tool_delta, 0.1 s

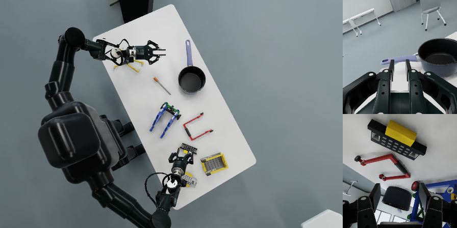R 78 1410 -6, 24 67 70, -95 30 5, 60. L -41 1294 541, 95 28 13, 5 30 -95, 24. Camera 1512, 0 99 14, 100 0 0

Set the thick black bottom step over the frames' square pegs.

R522497498501500518501 L500500500500500500500
